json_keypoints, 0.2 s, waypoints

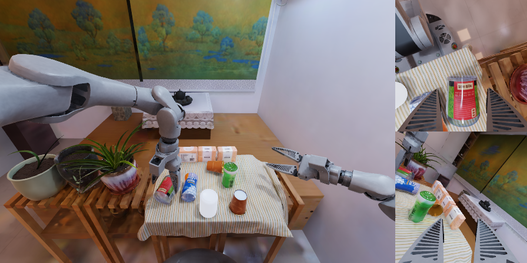R 449 -332 172, 68 71 -18, 66 -49 58, 74. L 354 154 91, -1 14 -99, 37 92 13, 100. Base. Camera -120 30 646, 86 -2 -51, -2 -100 1
{"right": {"points": [366.8, -416.6, 194.1, 418.0, -309.0, 145.1, 479.6, -354.6, 199.0]}, "left": {"points": [356.2, 136.5, 209.8, 376.5, 208.7, 98.6, 332.4, 98.5, 83.4]}, "base": [0.0, 0.0, 0.000]}

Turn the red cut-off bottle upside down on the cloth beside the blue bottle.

{"right": {"points": [366.6, -416.7, 194.0, 417.4, -308.7, 145.0, 479.8, -355.0, 199.5]}, "left": {"points": [360.6, 139.3, 184.7, 381.1, 211.2, 73.6, 337.6, 101.7, 58.3]}, "base": [-0.2, -0.2, 0.000]}
